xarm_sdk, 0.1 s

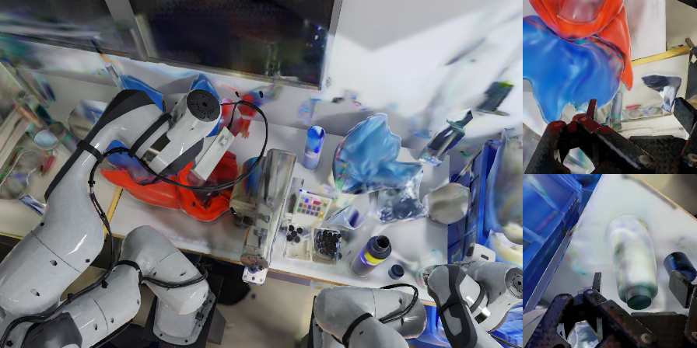R 209 -504 57, 26 17 -95, -53 85 0, 76. L 281 318 388, 12 45 -89, -96 27 0, 86. Camera -178 -31 1284, 44 9 -89, 21 -98 0
right.set_servo_cartesian([209.4, -503.8, 57.2, 179.9, 17.9, -147.9])
right.set_gripper_position(732)
left.set_servo_cartesian([280.7, 317.5, 387.7, -180.0, 27.6, -105.5])
left.set_gripper_position(829)

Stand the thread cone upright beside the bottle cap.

right.set_servo_cartesian([207.9, -504.7, 64.0, 179.8, 17.9, -148.0])
right.set_gripper_position(725)
left.set_gripper_position(832)
